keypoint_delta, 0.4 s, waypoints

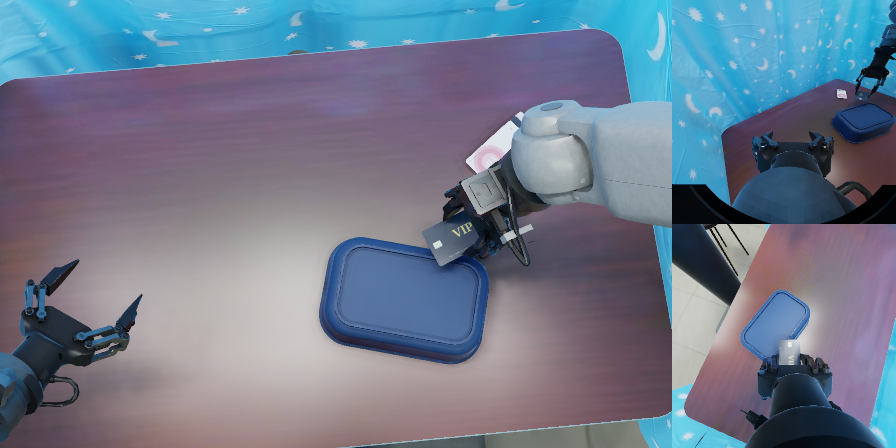R 163 1105 223, -20 97 -10, -46 0 89, 53. L -279 1011 147, 34 62 71, 88 6 -48, 89. Camera 1222, 0 98 21, 100 0 0

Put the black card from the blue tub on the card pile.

R564534619512500509503501479 L549524548513525408571523476
